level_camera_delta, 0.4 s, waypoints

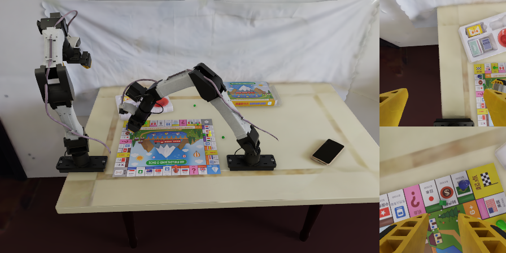R -258 869 1115, -49 86 12, 23 0 97, 36. L -485 594 1180, 1 87 48, 100 0 -1, 94. Camera 923, 0 61 79, 100 0 0

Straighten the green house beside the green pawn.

R499512500500500499499 L500500500500500500500
